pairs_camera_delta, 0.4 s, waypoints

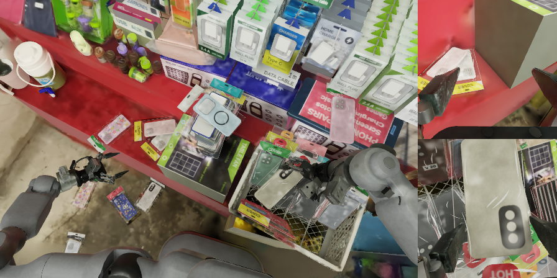R 254 118 921, -39 17 90, -71 -68 -18, 82. L -353 95 1199, 80 -29 53, 51 78 -35, 88. Camera 1392, 0 -32 -95

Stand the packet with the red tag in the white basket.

R: position x=+23 y=+31 z=+50 rotation rx=+11.8 ry=+19.9 rz=-16.0 grip=-42 | L: position x=-92 y=-33 z=+103 rotation rx=-8.4 ry=-20.2 rz=-2.2 grip=+1
